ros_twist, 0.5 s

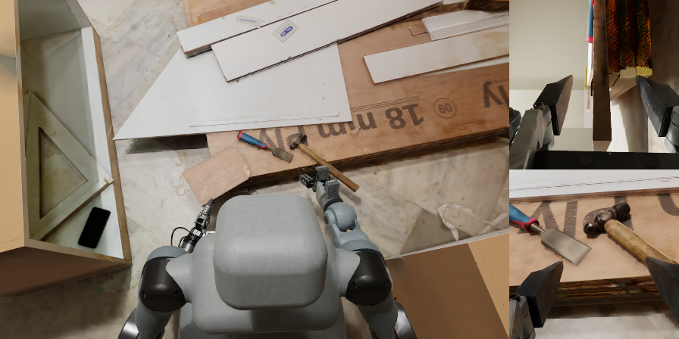R 415 -206 100, 80 19 -57, 18 -98 -9, 72. L 305 188 4, 90 -44 -1, -1 0 -100, 56. Camera -16 22 1367, 32 -1 -95, -3 -100 0

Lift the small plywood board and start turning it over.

right_twist: {linear: {x: 0.026, y: -0.010, z: 0.060}, angular: {x: 0.33, y: -0.21, z: 0.04}}
right_gripper: {position: 0.055}
left_twist: {linear: {x: 0.050, y: -0.023, z: 0.000}, angular: {x: 0.00, y: -0.01, z: 0.00}}
left_gripper: {position: 0.014}
